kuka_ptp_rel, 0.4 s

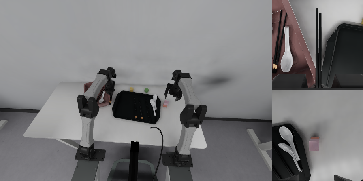R joints 3 121 122 -81 2 21, 401 -271 166, 17 -2 -98, -31 -95 -4, 74. L joints -10 129 128 -78 -4 -13, 431 223 135, 20 3 -98, 5 -100 -2, 9. Camera -100 -10 883, 62 2 -78, 6 -100 2

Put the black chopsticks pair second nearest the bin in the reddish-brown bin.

R: GRIP(73.7)
L: PTP_REL {A1 6.47, A2 1.42, A3 2.07, A4 0.29, A5 1.27, A6 9.22}
L: GRIP(0.0)
